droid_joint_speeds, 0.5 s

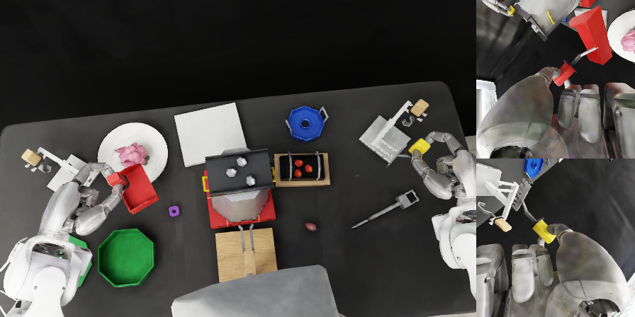R joints -30 -54 110 118 -80 -20 -19, 424 -388 236, 74 45 -50, -53 85 0, 15, tips -38 -83 195, -37 -105 194, -19 -77 100, 0 -79 94, 19 -84 81. L joints -2 -45 92 113 -84 11 -10, 453 222 241, 38 -82 -42, 89 45 -7, 15, tips -40 86 193, -39 109 194, -17 76 101, 2 78 95, 21 81 85. Camera 181 25 1073, 32 -5 -95, -16 -99 0

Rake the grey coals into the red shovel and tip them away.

[0.00, 0.00, 0.00, 0.00, 0.00, 0.00, 0.00, 1.00, 0.000, 0.000, 0.000, 0.000, 0.000, 0.000, 0.000, 0.000, 0.000, 0.000, 0.000, 0.000, 0.000, 0.000, 0.000, 0.49, 0.07, -0.39, -0.14, 0.01, 0.43, 0.26, 0.99, 0.000, 0.000, 0.000, 0.000, 0.000, 0.000, 0.000, 0.000, 0.000, 0.000, 0.000, 0.000, 0.000, 0.000, 0.000]
